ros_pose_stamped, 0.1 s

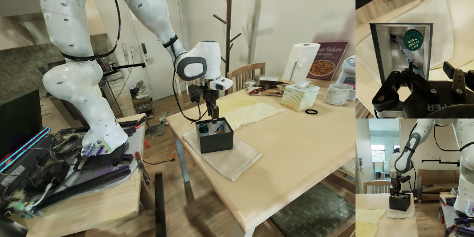R 515 -37 123, 2 -1 -100, 11 99 -1, 70. Camera 311 -582 519, 5 84 -54, 97 -16 -16
pose: {position: {x: 0.5152, y: -0.0365, z: 0.1227}, orientation: {x: 0.053, y: 0.999, z: -0.004, w: 0.009}}
gripper: {position: 0.0705}

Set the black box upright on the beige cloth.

pose: {position: {x: 0.5078, y: -0.0331, z: 0.2017}, orientation: {x: 0.054, y: 0.999, z: -0.002, w: 0.000}}
gripper: {position: 0.0701}
